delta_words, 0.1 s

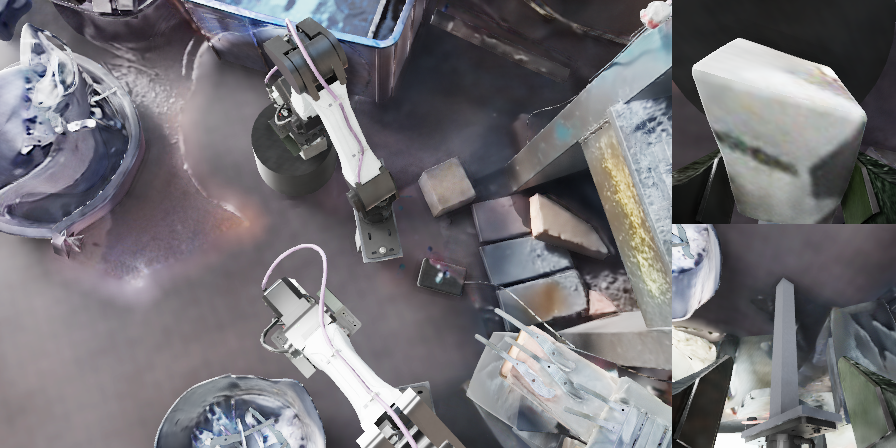R -11 1117 -25, 1 100 -1, 72 0 69, 87. L -72 1319 471, -20 95 24, 78 0 63, 70. Camera 1571, 0 98 19, 100 0 0

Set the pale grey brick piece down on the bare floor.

R left 12 down 10 near 6 ccw 4 L left 25 up 2 near 11 tipaway 1 close 41
